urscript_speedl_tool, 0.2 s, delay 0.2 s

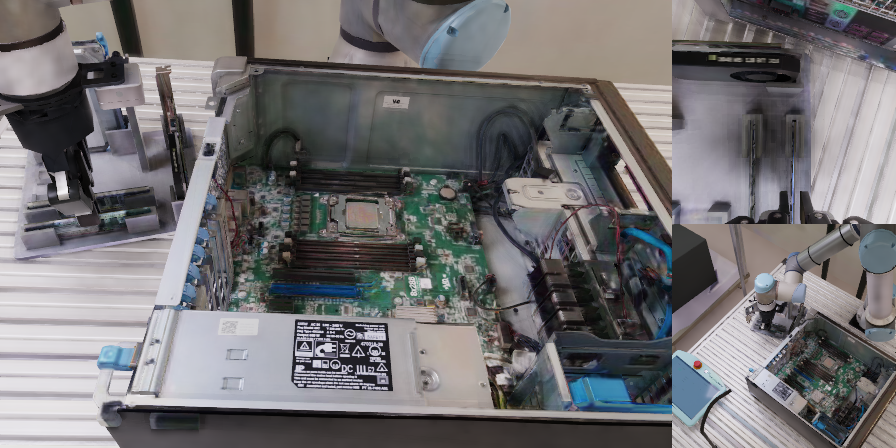R -252 429 414, 0 100 0, 30 0 -95, 12. Camera 472, 5 72 69, 100 -7 0

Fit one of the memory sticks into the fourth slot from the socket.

speedl(in_tool([0.000, 0.000, 0.000, 0.00, 0.00, 0.00]), a=5)
rq_move(219)
